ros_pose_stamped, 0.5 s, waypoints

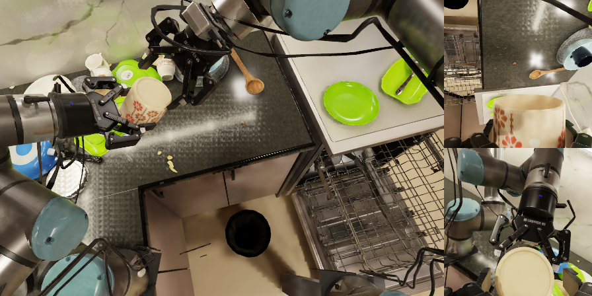R 357 170 396, -41 75 -52, 68 63 38, 87. L 349 208 338, 53 -61 -59, 83 50 23, 80. Camera 77 -10 771, 41 10 -91, 11 -99 -6
right_pose: {position: {x: 0.3575, y: 0.1697, z: 0.3964}, orientation: {x: -0.267, y: -0.829, z: -0.341, w: 0.354}}
right_gripper: {position: 0.0874}
left_pose: {position: {x: 0.3491, y: 0.2077, z: 0.3376}, orientation: {x: 0.483, y: 0.751, z: -0.125, w: 0.434}}
left_gripper: {position: 0.0796}

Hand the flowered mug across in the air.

right_pose: {position: {x: 0.3614, y: 0.1605, z: 0.3877}, orientation: {x: -0.125, y: -0.893, z: -0.350, w: 0.253}}
right_gripper: {position: 0.0876}
left_pose: {position: {x: 0.3498, y: 0.2078, z: 0.3373}, orientation: {x: 0.153, y: 0.879, z: -0.284, w: 0.350}}
left_gripper: {position: 0.0391}
